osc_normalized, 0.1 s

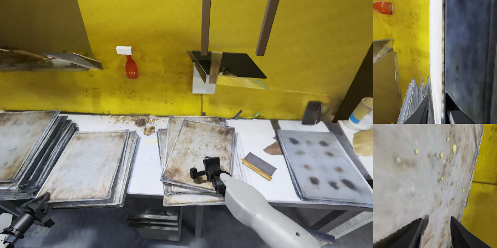R 674 -27 98, 85 19 -50, 49 10 87, 31. L 508 668 101, 96 -24 -13, -13 1 -99, 17. Base. Camera 157 60 858, 71 1 -70, -1 -100 -2

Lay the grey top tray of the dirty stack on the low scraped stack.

[-0.022, -0.012, 0.001, -0.013, 0.031, -0.003, 0.28, -0.007, 0.036, -0.001, 0.048, 0.138, 0.008, 0.28, 0.000, 0.000, 0.000]
